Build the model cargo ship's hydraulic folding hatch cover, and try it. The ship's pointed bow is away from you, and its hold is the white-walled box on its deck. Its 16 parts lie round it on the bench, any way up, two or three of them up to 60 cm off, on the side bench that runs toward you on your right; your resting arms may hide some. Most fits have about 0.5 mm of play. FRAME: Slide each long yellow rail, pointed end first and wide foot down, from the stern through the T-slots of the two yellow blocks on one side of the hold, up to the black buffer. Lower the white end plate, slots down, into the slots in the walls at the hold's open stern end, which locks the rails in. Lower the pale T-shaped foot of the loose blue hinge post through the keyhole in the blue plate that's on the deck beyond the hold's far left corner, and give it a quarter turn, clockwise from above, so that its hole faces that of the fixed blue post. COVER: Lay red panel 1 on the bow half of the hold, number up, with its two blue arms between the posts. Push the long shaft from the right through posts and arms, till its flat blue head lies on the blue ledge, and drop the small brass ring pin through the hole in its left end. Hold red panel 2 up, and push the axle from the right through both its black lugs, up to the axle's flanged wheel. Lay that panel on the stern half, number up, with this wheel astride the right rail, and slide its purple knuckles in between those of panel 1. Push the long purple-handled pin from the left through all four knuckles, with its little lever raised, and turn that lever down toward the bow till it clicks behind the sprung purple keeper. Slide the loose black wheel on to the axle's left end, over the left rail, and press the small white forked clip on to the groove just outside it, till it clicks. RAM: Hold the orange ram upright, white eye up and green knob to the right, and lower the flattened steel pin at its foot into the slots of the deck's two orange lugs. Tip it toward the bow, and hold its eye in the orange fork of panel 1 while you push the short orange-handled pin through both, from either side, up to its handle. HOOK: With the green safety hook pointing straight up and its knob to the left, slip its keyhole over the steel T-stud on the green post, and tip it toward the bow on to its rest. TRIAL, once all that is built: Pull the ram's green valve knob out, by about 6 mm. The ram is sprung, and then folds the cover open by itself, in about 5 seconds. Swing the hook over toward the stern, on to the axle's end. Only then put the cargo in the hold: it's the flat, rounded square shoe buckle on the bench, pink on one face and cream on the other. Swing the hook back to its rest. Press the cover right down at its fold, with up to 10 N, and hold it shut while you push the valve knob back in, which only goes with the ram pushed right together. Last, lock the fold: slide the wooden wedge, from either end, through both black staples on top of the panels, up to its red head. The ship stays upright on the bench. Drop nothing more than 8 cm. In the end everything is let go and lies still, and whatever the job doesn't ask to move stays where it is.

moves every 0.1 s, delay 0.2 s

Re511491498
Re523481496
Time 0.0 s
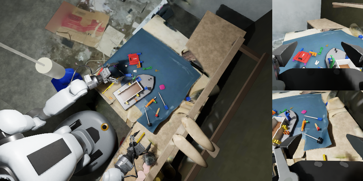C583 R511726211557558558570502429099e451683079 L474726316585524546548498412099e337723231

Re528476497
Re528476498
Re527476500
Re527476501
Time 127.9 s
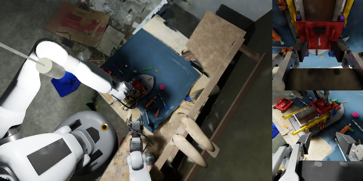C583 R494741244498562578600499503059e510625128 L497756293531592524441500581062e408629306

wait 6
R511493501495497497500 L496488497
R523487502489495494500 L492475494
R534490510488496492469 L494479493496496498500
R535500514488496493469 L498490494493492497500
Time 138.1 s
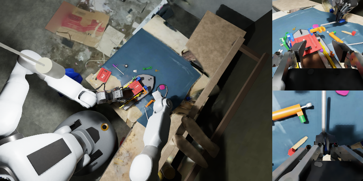C583 R540762266518598513584478550008e502632189 L487747278587546517519501402062e351679310

R483492507499496501494
R490498504
R493497504500498500494
R495497504
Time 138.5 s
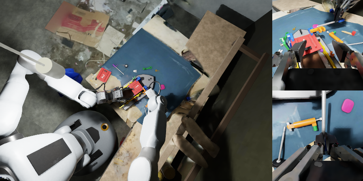C583 R531758269515598513581481556008e501627190 L487747278587546517519501402062e351679310

R495497505501498500494
R494497505
R494497505500498500494
R497497504
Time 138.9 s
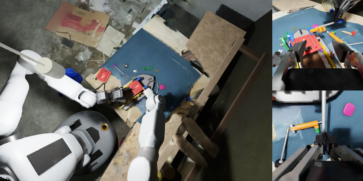C583 R529757269514598513580481557008e501626190 L487747278587546517519501402062e351679310

R500498502
R502498501
R501499501
hold
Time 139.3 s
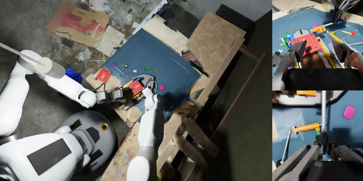C583 R528757270514598513579481558008e501626190 L487747278587546517519501402062e351679310

hold
hold
R499499502503501497494
R498499503506502494494
R494501500504501497494
R493502499
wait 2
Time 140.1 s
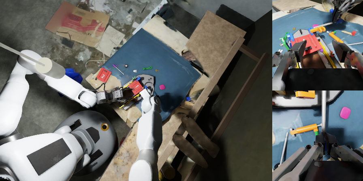C583 R527756271519596519579474556008e502625188 L487747278587546517519501402062e351679310

hold
R499501499500501499494
hold
R498501499
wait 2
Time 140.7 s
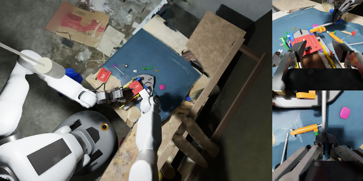C583 R527757271520596519579473555008e502625188 L487747278587546517519501402062e351679310

hold
R499500501
R498500502
R498501503
R497501503
R498500503
R499499504
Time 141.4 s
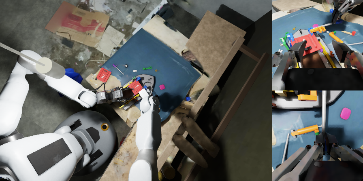C583 R526757271520596518579473555008e502625188 L487747278587546517519501402062e351679310

R498500504
R498500504e496496506
R498499505e496495506
R500498504
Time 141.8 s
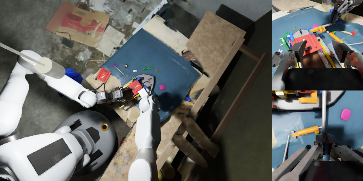C583 R525757272520596518579473555008e501625189 L487747278587546517519501402062e351679310

R500499504
R499499504
R499499504
R499499505
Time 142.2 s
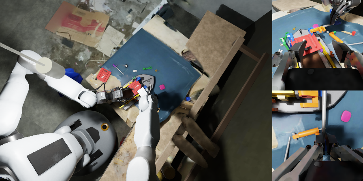C583 R525757273520596518579473555008e500625191 L487747278587546517519501402062e351679310

R499499504
R500499502
R501499502
R501499502
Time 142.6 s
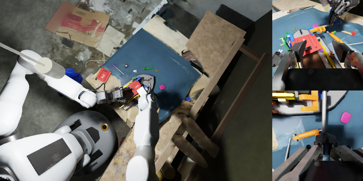C583 R524757274520596518579473555008e500625191 L487747278587546517519501402062e351679310

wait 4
R499499503
R497499506
R497499506
R497499506
R497499506
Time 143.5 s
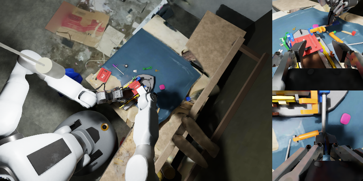C583 R523757276520596518579473555008e500625192 L487747278587546517519501402062e351679310

R497499505
R497499505
R496500506
R496500506
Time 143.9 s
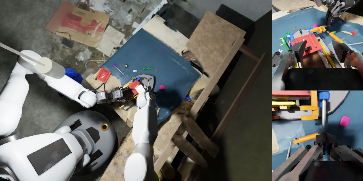C583 R522757277520596518579473555008e499626194 L487747278587546517519501402062e351679310

R497499506
R497499506
R497499505
R497499505
